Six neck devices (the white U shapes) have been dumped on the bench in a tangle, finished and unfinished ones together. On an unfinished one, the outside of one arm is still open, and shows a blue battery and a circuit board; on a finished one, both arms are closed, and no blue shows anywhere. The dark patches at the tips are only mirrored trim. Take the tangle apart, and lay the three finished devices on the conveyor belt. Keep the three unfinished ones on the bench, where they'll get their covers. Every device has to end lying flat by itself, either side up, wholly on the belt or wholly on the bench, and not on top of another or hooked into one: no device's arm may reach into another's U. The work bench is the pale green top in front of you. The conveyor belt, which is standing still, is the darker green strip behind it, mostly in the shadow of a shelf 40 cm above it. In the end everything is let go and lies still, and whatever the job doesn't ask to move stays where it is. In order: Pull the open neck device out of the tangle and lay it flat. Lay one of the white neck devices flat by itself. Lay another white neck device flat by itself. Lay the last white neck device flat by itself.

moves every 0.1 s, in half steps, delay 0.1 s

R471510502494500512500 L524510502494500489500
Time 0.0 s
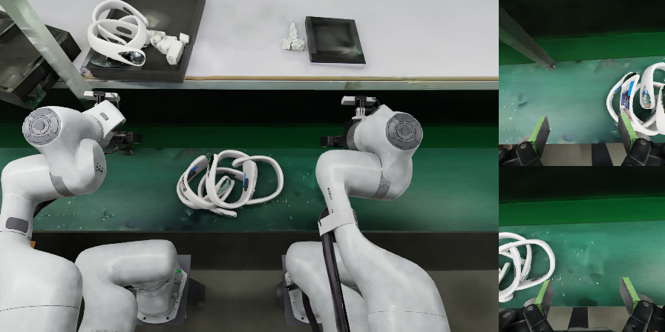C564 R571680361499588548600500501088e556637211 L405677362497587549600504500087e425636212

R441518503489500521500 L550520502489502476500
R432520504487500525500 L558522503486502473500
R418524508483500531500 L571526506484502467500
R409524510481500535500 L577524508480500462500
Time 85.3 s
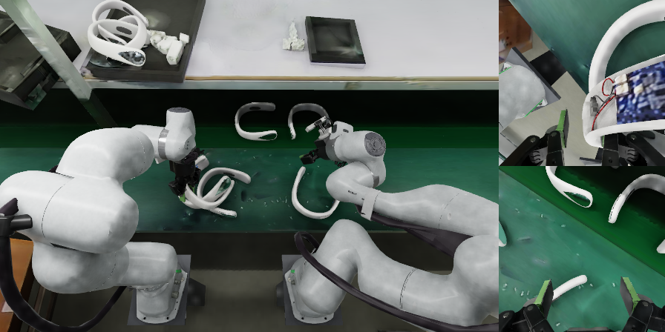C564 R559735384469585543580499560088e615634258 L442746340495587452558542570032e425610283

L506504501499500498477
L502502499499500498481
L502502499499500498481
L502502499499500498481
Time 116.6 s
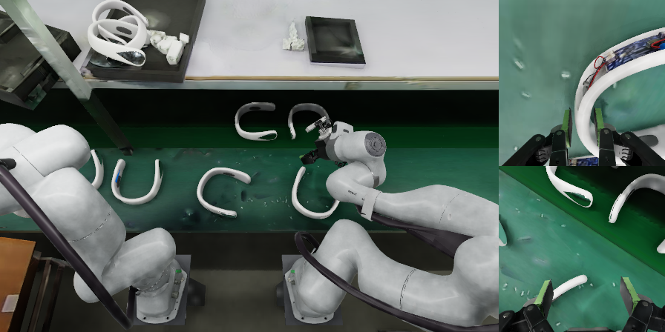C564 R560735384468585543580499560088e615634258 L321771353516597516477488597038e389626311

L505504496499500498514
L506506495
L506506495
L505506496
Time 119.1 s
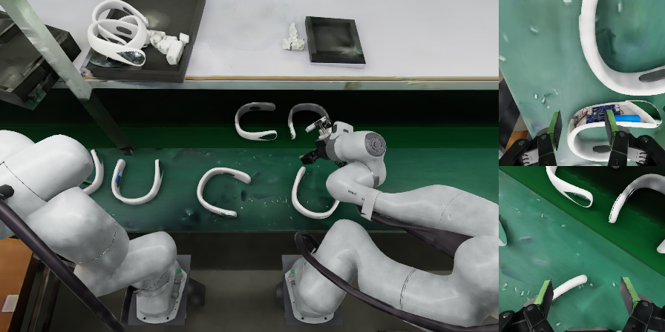C564 R560735384468585543580499560088e615634258 L342756350527596508494493600058e400615297

L582480497498514497500
L593480496496516495500
L573482496498510497500
L575482495496512498500
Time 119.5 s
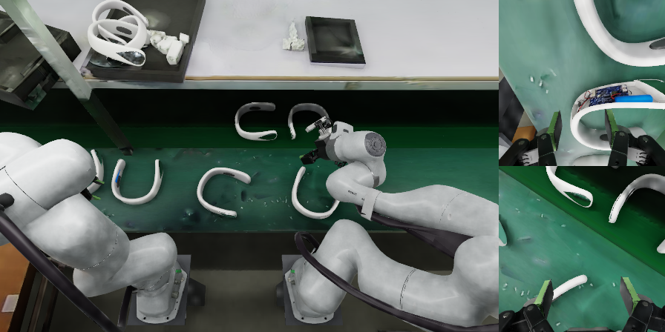C564 R560735384468585543580499560088e615634258 L354756350531595504502495600058e403613293

L579482494496514498500
L592482494495516496500
L570482496496510498500
L573482496498512497500
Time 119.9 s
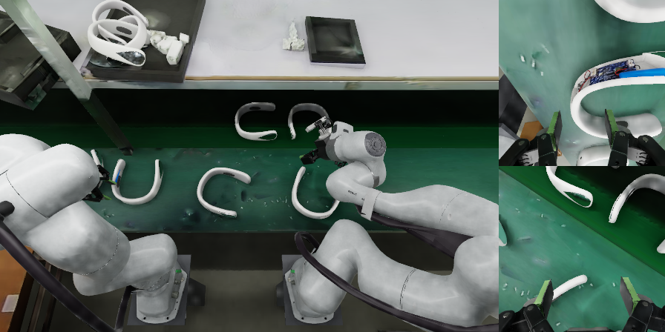C564 R560735384468585543580499560088e615634258 L365756350535594499510497599058e405612291

L575482495498514497500
L588484495496516495500
L568484496497512500500
L570484496497512500500
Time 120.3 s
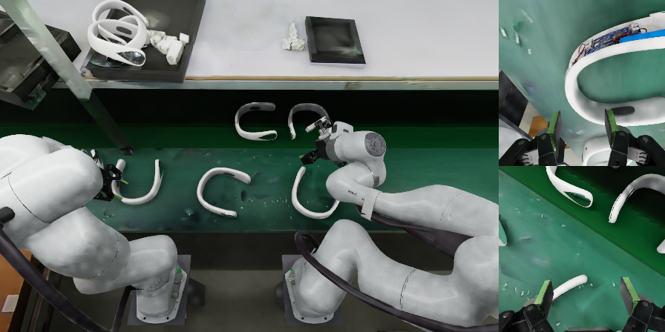C564 R560735384468585543580499560088e615634258 L377756350538592495517498598058e407611289

L575484495496514498500
L588484495496516498500
L566486497497512500500
L572486497497512500500
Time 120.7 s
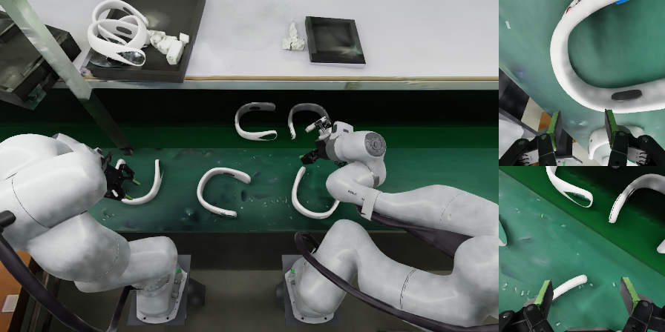C564 R560735384468585543580499560088e615634258 L388756350541591490526500597058e409611288

L576486497498512497500
L590486498496514495500
L570486501499508498500
L574486503500508497500
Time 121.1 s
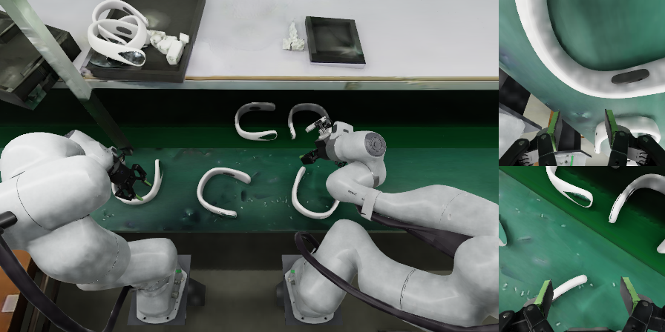C564 R560735384468585543580499560088e615634258 L399756349542589483534501594058e411611287

L580486501499510496500
L592488501499512493500
L572488502499510496500
L575488502499510496500
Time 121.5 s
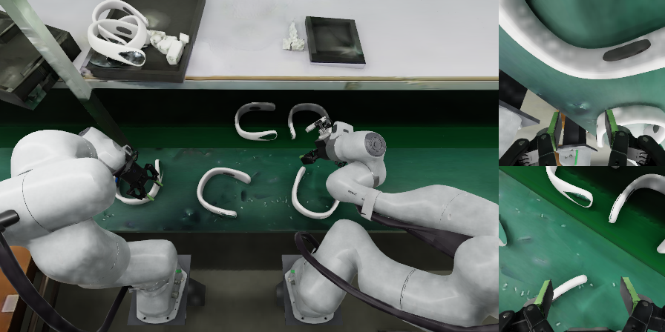C564 R560735384468585543580499560088e615634258 L410756349543588479541502591058e413610288

L580490501499512496500
L591492500498514494500
L570494501499510496500
L571496500499510496500
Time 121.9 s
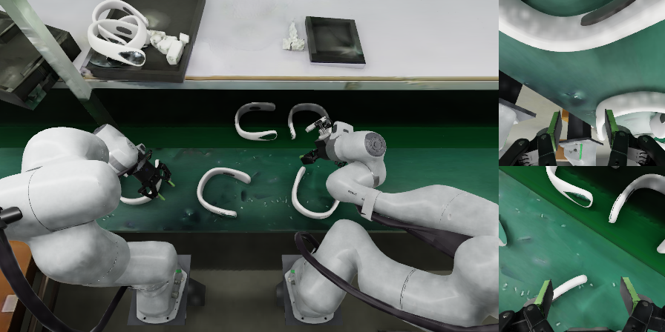C564 R560735384468585543580499560088e615634258 L422756349544586474549502587058e415610289

L576500499498510494500
L583502499498512494500
L568504500498512497500
L558510500498512497500
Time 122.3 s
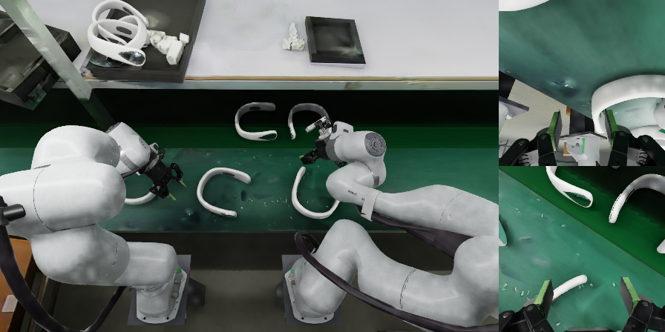C564 R560735384468585543580499560088e615634258 L433755348545584470554501584058e417610289

L548514500498510497500
L542516502496508495500
L539516505498506497500
L535514509498506497500
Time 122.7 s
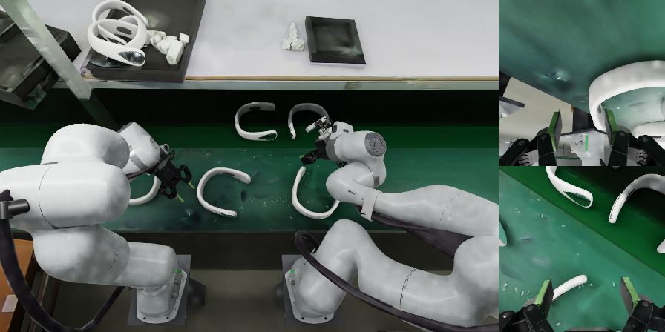C564 R560735384468585543580499560088e615634258 L441756346545583466559501581058e419611291

L529512511500506497500
L525510513500506497500
L523510513
L523510513500504497500
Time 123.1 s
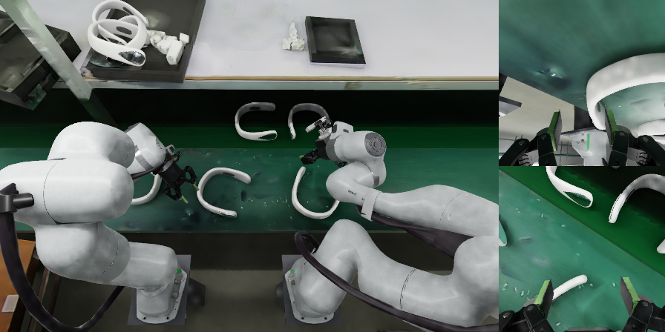C564 R560735384468585543580499560088e615634258 L444757346545582464561501579058e420611293

L523510513
L518510514
L512508516
L508508517
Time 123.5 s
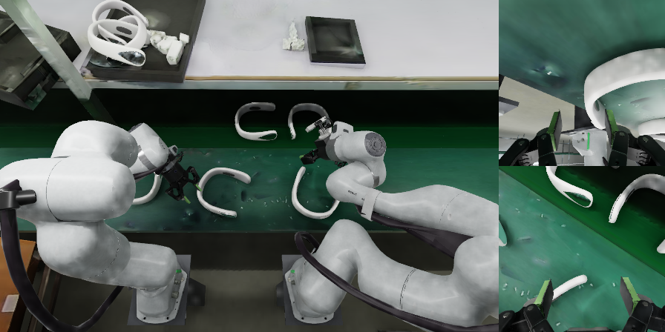C564 R560735384468585543580499560088e615634258 L447758345545581463562501579058e421611294

L505506516
L507506515
L505506514
L504506512
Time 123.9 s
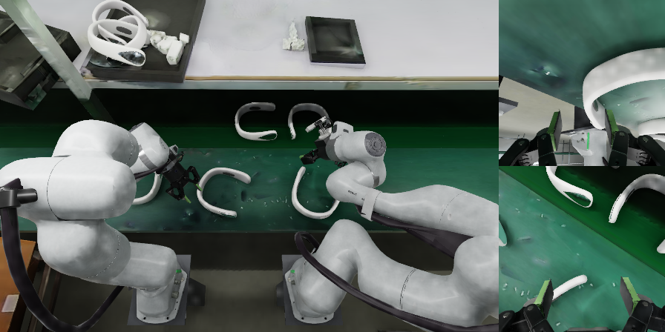C564 R560735384468585543580499560088e615634258 L447758346545581463562501578058e421612294

L502506509
L498506507
L495504504
L496502501
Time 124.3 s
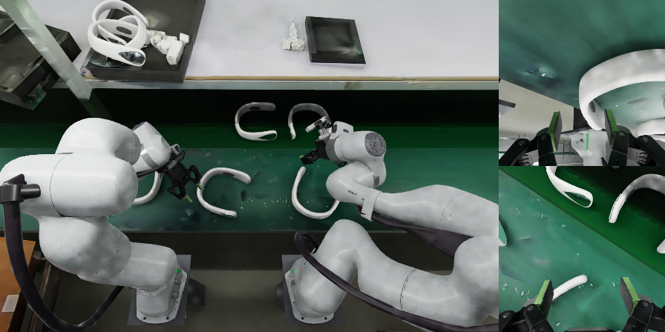C564 R560735384468585543580499560088e615634258 L448759347545581463562501578058e421612296

hold
hold
hold
hold
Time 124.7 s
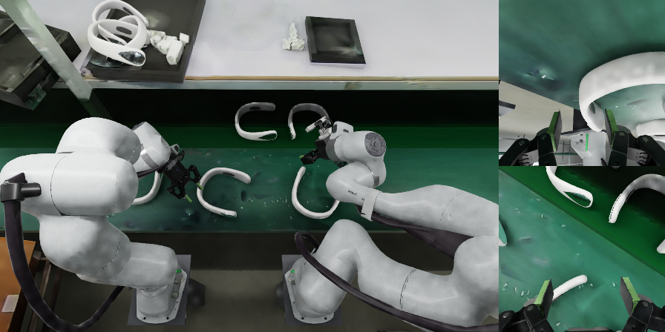C564 R560735384468585543580499560088e615634258 L448759347545581464562500578058e421612296

hold
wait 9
L515518486499500498500
L527534476
L534546469500502497500
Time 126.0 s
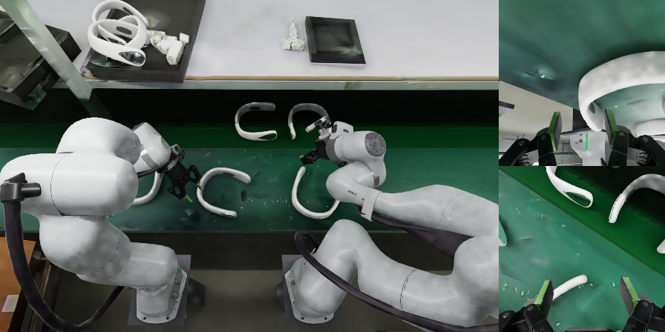C564 R560735384468585543580499560088e615634258 L449759347546581464562500579058e421612296

L526540475
L523542477
L521540484
L521538488
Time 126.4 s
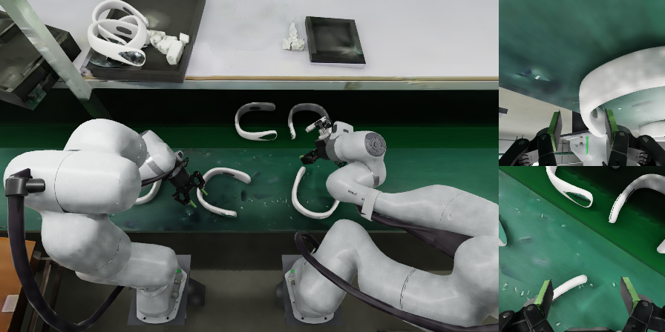C564 R560735384468585543580499560088e615634258 L452764343547581465562498579058e422613298

L520536487
L517532489
L515530491
L514528492
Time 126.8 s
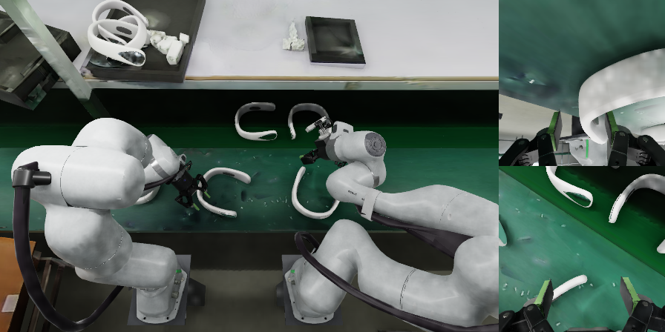C564 R560735384468585543580499560088e615634258 L455767341547581465562498579058e423614301

L514528492
L514528492
L511526491
L509520493
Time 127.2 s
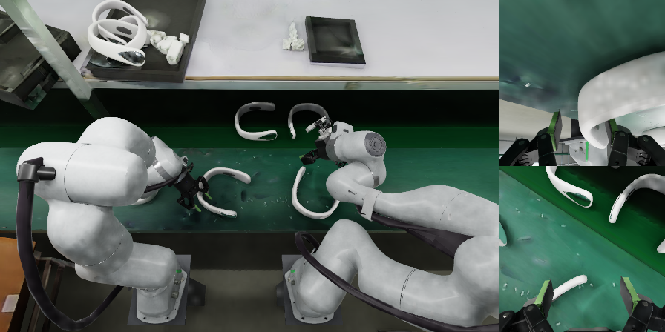C564 R560735384468585543580499560088e615634258 L456769341547581465562498579058e424614303

L506516495
L506514498497502500460
L506512498498502501460
L506512498498502501460
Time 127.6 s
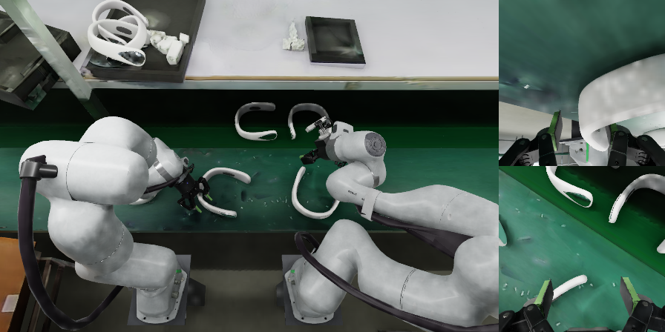C564 R560735384468585543580499560088e615634258 L456770340547581465562498579049e424615304

L504512499498502501460
L503510500497502500477
L499506498497500500482
L499506498497500500482
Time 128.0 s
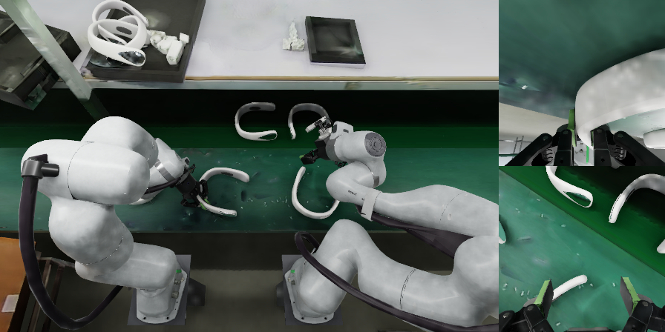C564 R560735384468585543580499560088e615634258 L457771340547581464562498578019e425615304

L499506498497500500482
L499506498
L499506498
L499506498
L499506498
L499506498
L499506498
L499506498
L499506498
L499506498
L499506498
L499506498
L499506498
L500502500
L500496500494500502490
L500476500
L500454500
L500426500
L498400501
L497408502
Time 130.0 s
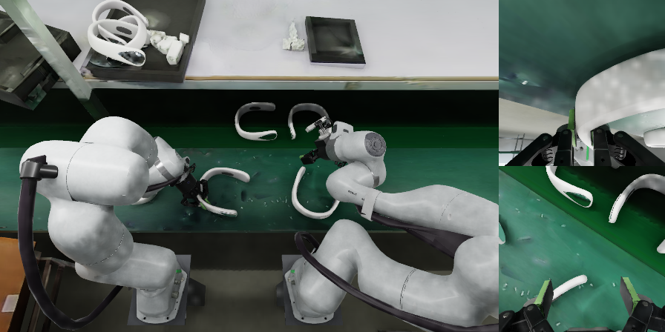C564 R560735384468585543580499560088e615634258 L457769340547580463562500578019e425614302

L494424502
L492448496
L489466489
L487474487
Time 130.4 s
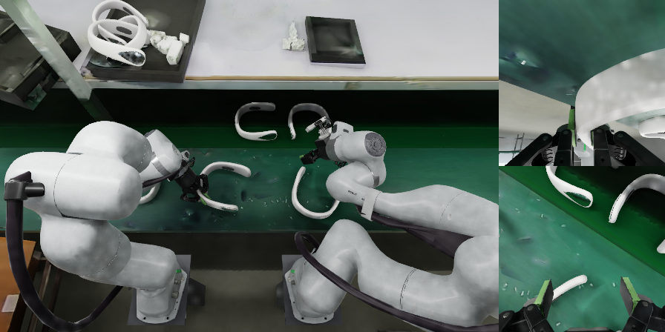C564 R560735384468585543580499560088e615634258 L458761342547580464562499578019e423612295

L487476487
L489476493
L495480496
L496486498
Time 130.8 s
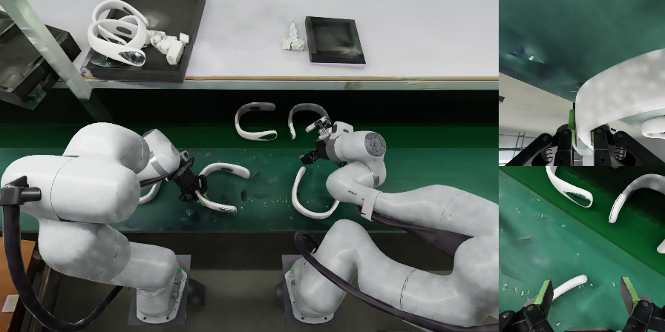C564 R560735384468585543580499560088e615634258 L457759340546580462562501578019e423611293

L499494498
hold
L498504501
L500506503
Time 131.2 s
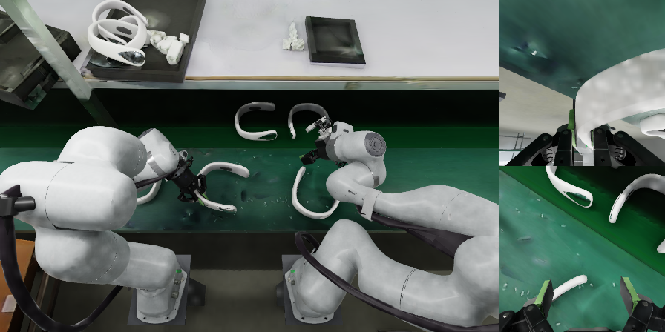C564 R560735384468585543580499560088e615634258 L457757340546580463562501578019e423611290

L500504503
L500504503
L500504503
L500504503
L500504503
L500504503
L501504504
L502504503
L502504503
L502504503
L502504503
L501504504
L502502503
hold
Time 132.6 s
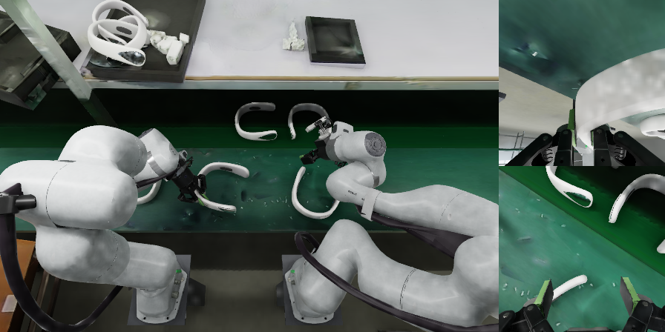C564 R560735384468585543580499560088e615634258 L457758340546580462562501579018e423611291

hold
hold
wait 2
L490496523502488499490
L481490550502476499490
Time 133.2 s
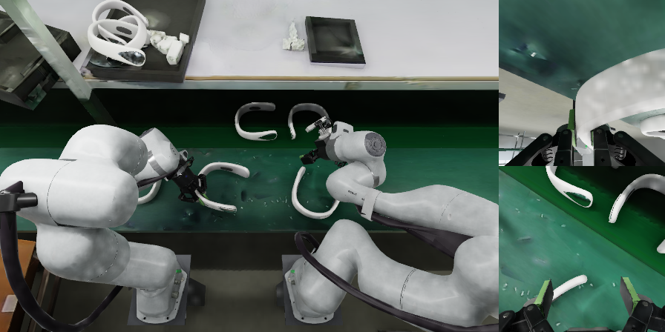C564 R560735384468585543580499560088e615634258 L457758340546580462562501578018e423611292

L472492575502464499490
L469494593502456499490
L477498584500458500490
L476504587500458500490
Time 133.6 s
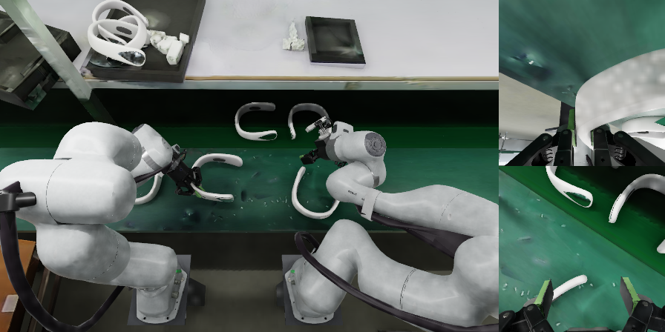C564 R560735384468585543580499560088e615634258 L452756350551581470551500586018e421611293

L479508590500456500490
L480508582500458500490
L476508587500456500490
L474508591500454500490
